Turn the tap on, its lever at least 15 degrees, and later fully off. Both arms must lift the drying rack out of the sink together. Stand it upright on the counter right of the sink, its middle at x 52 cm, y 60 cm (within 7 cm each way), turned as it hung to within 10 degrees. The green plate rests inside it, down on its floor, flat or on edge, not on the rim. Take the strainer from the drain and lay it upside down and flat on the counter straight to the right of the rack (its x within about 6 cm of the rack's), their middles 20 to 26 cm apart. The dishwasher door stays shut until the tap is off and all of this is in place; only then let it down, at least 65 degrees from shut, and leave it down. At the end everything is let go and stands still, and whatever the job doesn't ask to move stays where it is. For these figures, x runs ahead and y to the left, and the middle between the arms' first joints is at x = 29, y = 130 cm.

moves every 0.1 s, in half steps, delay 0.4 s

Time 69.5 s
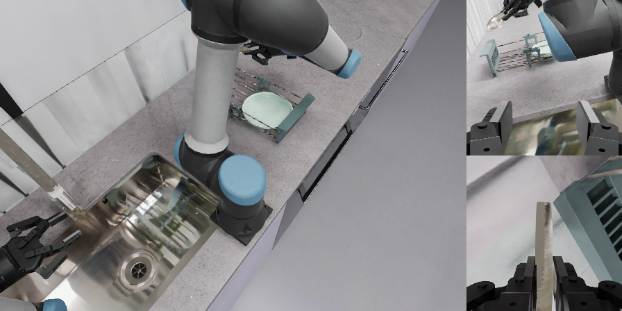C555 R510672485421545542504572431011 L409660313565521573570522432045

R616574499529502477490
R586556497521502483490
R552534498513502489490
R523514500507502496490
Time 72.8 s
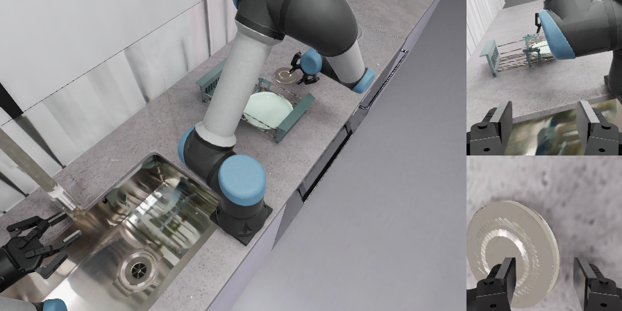C555 R563711491465586536560550438040 L409660313565521573570522432045

R514474485
R514474485
R514474485
R514474487
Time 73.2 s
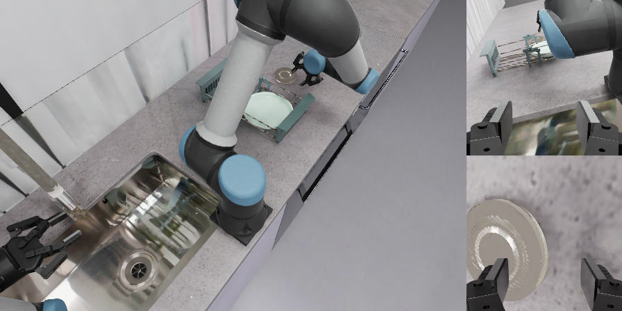C555 R565709489465586536560550438050 L409660313565521573570522432045

R514474485
R514472485
R511480491
R505488497
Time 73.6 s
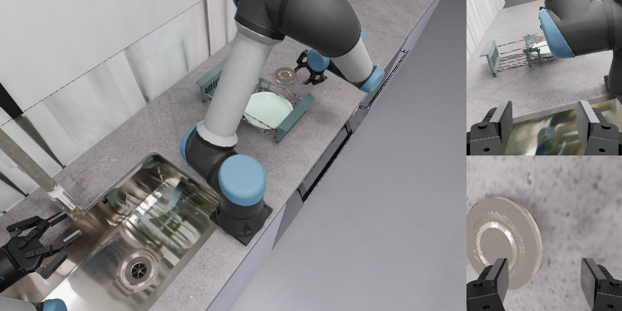C555 R568705486464586536560550438050 L409660313565521573570522432045

R502496501
R500496500
R500496500
hold
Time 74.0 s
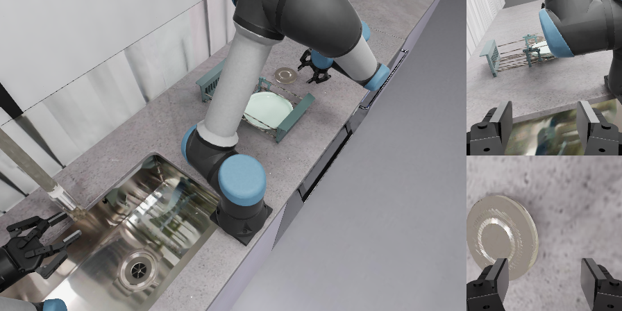C555 R570702484464586536560551438050 L409660313565521573570522432045

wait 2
R505500495498504499500
R524500480493514504500
R550500456487530511500
R575502432479546515500
R592502409474560520500
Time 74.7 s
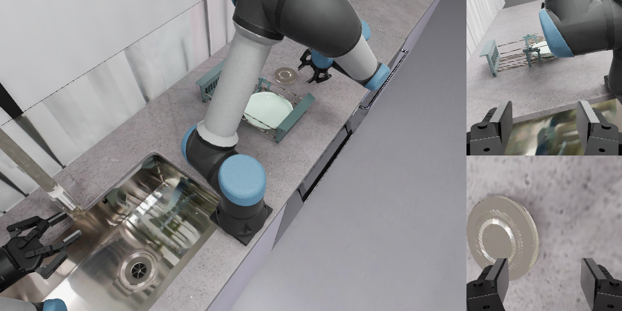C555 R570701484465586536560550437050 L409660313565521573570522432045

R601502391471570523500
R603502377470578527500
R600502366467580528500
R591502361467582530500
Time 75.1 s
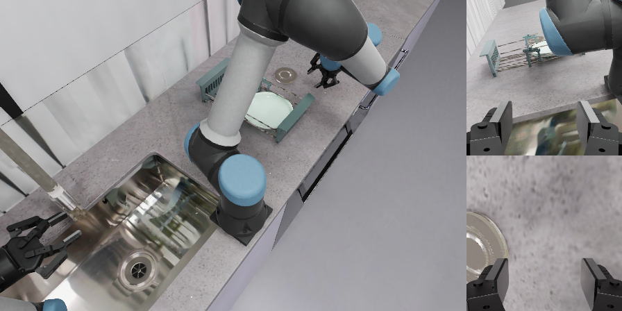C555 R580702475466588535542547422050 L409660313565521573570522432045

R580500361469580531500
R568498367472576527500
R553498378474566526500
R539498397480556521500
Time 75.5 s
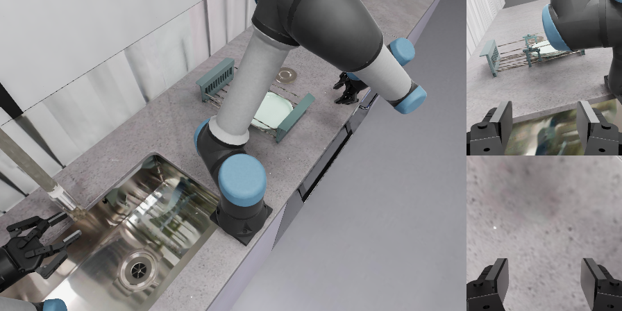C555 R598702452468589533491532406050 L409660313565521573570522432045

R526498422485542517500
R515498452491526510500
R506500479495512505500
R502500494
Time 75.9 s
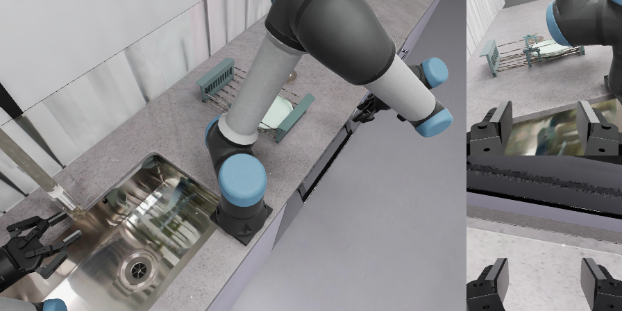C555 R610702429468589532446510417050 L409660313565521573570522432045

hold
hold
hold
R499506498499502502500
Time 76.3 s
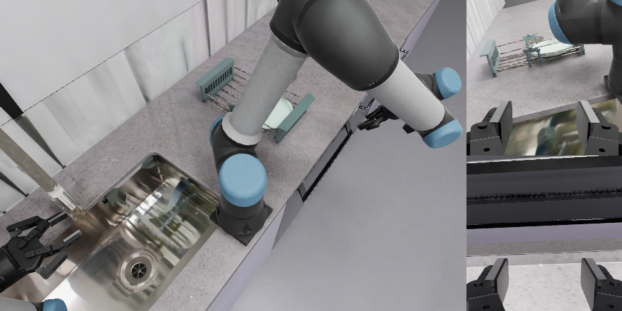C555 R613701421467589532433502426050 L409660313565521573570522432045

R498522491497510503500
R499544481492520508500
R497568472489530511500
R494588463485540517500
R485604456480548519500
R479614450477554523500
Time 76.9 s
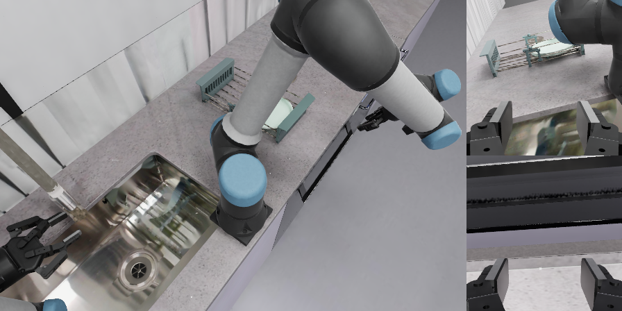C555 R613703420467589532430500429050 L409660313565521573570522432045

R471620446475558522500
R462622444475562524500
R454620443475564524500
R445614445474564526500
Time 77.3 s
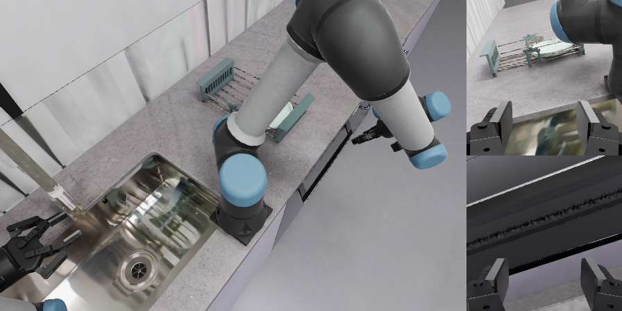C555 R612719413467589531415486450050 L409660313565521573570522432045

R440606448475562524500
R436596453475560524500
R435584457477558523500
R438572462478552521500
